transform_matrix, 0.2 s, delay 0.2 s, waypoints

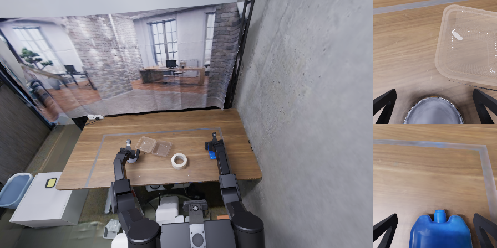R 664 -212 52, 75 7 -66, 9 -100 0, 98. L 634 421 46, 67 -14 -73, -21 -98 0, 99. Camera -73 42 1156, 65 -4 -75, -7 -100 -1
right matrix: 0.656 0.093 0.749 0.664 0.060 -0.996 0.071 -0.212 0.752 -0.002 -0.659 0.052; gripper: 0.098
left matrix: 0.713 -0.205 0.671 0.634 -0.148 -0.979 -0.142 0.421 0.686 0.002 -0.728 0.046; gripper: 0.099

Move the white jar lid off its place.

right matrix: 0.796 0.073 0.601 0.634 0.056 -0.997 0.047 -0.220 0.603 -0.004 -0.798 0.029; gripper: 0.100
left matrix: 0.812 -0.205 0.547 0.613 -0.169 -0.979 -0.117 0.427 0.559 0.002 -0.829 0.027
